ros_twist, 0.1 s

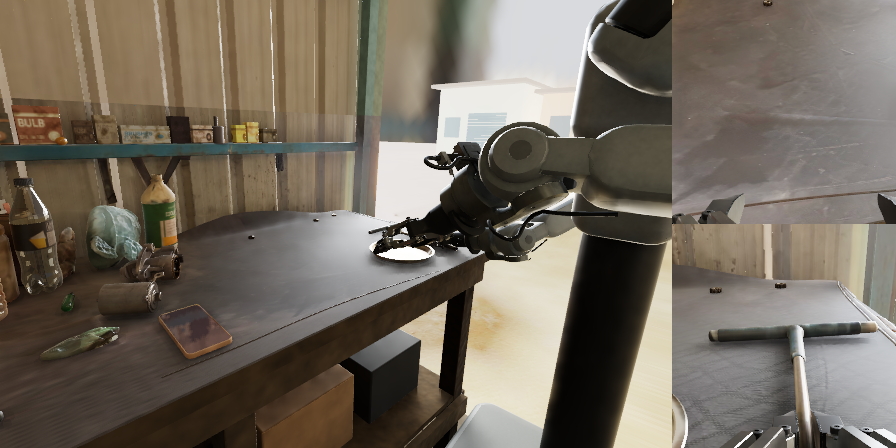R 501 -162 6, 96 -14 -25, -15 -99 -1, 12. L 295 330 143, 78 -22 -59, -29 -96 -2, 89. Camera -45 863 355, 65 -71 -26, -73 -68 1

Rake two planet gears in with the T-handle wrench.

right_twist: {linear: {x: 0.004, y: -0.001, z: 0.083}, angular: {x: 0.00, y: 0.00, z: 0.00}}
right_gripper: {position: 0.000}
left_twist: {linear: {x: 0.000, y: 0.000, z: 0.000}, angular: {x: 0.00, y: 0.00, z: 0.00}}
left_gripper: {position: 0.089}
